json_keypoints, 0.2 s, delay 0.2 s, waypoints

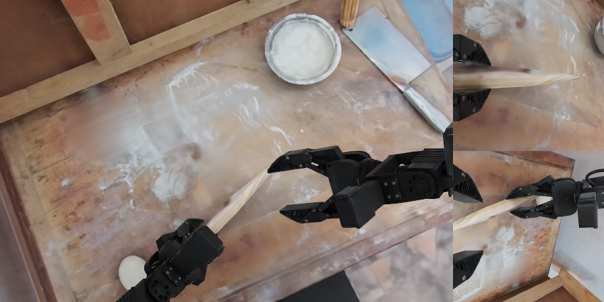R 292 -130 193, 30 69 -66, 93 -7 35, 65. L 281 10 63, 32 -50 -80, -92 -35 -15, 32. Camera 188 5 1090, 21 -9 -97, -39 -92 0
{"right": {"points": [255.6, -213.2, 272.0, 252.3, -127.1, 178.4, 331.5, -133.2, 208.5]}, "left": {"points": [242.4, 70.8, 159.5, 256.6, 1.0, 59.4, 305.0, 19.5, 67.1]}}

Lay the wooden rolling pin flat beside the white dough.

{"right": {"points": [250.3, -227.1, 281.7, 249.5, -139.2, 189.5, 328.8, -148.8, 219.2]}, "left": {"points": [226.1, 83.1, 145.6, 253.2, 20.0, 46.6, 270.6, 29.8, 47.2]}}
